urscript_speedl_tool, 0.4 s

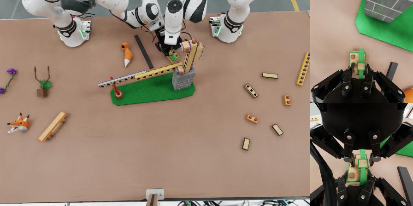R 81 1029 731, 40 71 -58, -83 0 -56, 64. L 82 989 706, 0 100 -1, -83 0 -56, 47. Camera 1046, -2 94 34, 100 2 0

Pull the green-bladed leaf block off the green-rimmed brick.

speedl(in_tool([0.000, 0.000, 0.000, 0.00, 0.00, 0.00]), a=5) # right
rq_move(187) # right
speedl(in_tool([0.000, -0.002, -0.001, 0.01, -0.01, 0.00]), a=5) # left
rq_move(123) # left
